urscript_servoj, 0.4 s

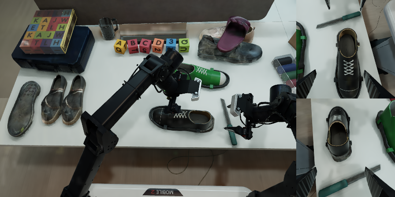R joints -14 95 65 -58 -47 -90, 316 -249 102, 18 71 -68, 97 -25 0, 88. L joints -39 136 141 -78 25 61, 361 -76 143, -10 -51 -85, -98 21 -2, 88. Camera -1 -4 853, 46 8 -88, 4 -100 -6
servoj([-0.2424, 1.6523, 1.1412, -1.0204, -0.8283, -1.5678]) # right
rq_move(0) # right
servoj([-0.6808, 2.3767, 2.4660, -1.3587, 0.4435, 1.0585]) # left
rq_move(0) # left

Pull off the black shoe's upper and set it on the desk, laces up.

servoj([-0.2412, 1.6537, 1.1451, -1.0493, -0.8363, -1.5794]) # right
servoj([-0.6802, 2.3755, 2.4511, -1.3851, 0.4552, 1.0728]) # left
